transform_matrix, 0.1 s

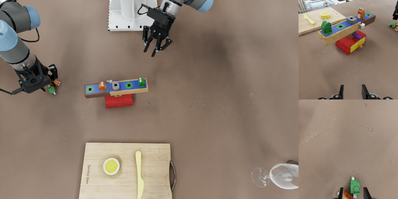R 461 -354 66, 0 2 -100, 49 -87 -2, 41. L 317 64 88, 54 -42 -73, -61 -79 0, 38. Camera 848 10 803, -39 5 -92, 5 100 4
right matrix: 0.869 0.494 0.002 0.461 0.494 -0.869 0.023 -0.354 0.014 -0.019 -1.000 0.066; gripper: 0.041
left matrix: 0.581 -0.610 0.539 0.317 -0.446 -0.792 -0.417 0.064 0.681 0.002 -0.732 0.088; gripper: 0.038

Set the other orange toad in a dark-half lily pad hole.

right matrix: 0.867 0.497 0.020 0.458 0.497 -0.867 0.033 -0.362 0.034 -0.019 -0.999 0.063
left matrix: 0.579 -0.611 0.539 0.317 -0.446 -0.791 -0.418 0.064 0.682 0.001 -0.731 0.088; gripper: 0.037
